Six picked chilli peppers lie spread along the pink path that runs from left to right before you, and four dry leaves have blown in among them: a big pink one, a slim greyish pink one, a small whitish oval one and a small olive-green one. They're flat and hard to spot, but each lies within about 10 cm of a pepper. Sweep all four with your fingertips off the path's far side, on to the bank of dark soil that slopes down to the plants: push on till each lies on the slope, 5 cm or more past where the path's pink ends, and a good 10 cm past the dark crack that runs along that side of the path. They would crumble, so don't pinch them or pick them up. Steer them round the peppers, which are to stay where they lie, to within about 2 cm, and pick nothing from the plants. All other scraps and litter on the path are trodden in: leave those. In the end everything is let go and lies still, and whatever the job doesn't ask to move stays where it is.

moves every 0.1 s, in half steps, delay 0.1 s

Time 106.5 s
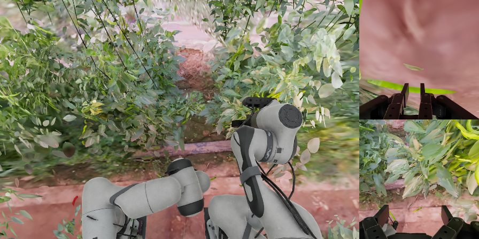C557 R569697370498589545600504498088e554649221 L472871342437574522467500406023e503707307

L502510501500500500485
L502512501500502500487
L500516500
L497520501
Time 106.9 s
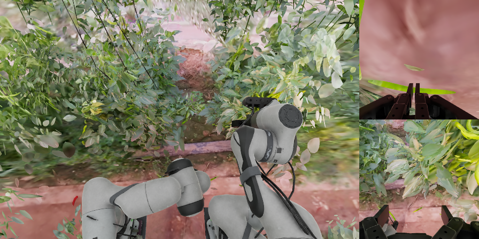C557 R569697370498589545600504498088e554649221 L472871342437574522467500406007e503707307

L497522501
L496524502
L498522503
L498522503
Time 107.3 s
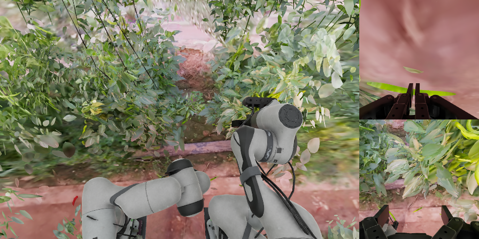C557 R569697370498589545600504498088e554649221 L472872342437574522467500406007e503709307

L499520502
L497518501
L497516501
L496516502
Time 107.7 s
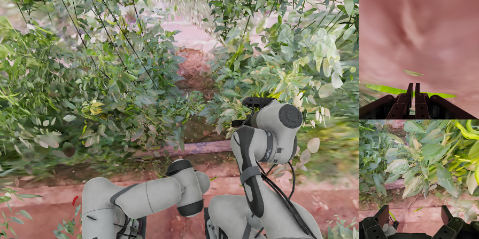C557 R569697370498589545600504498088e554649221 L472873342437574522467500406007e503710307

L498516503
L498516503
L496514502
L496514502
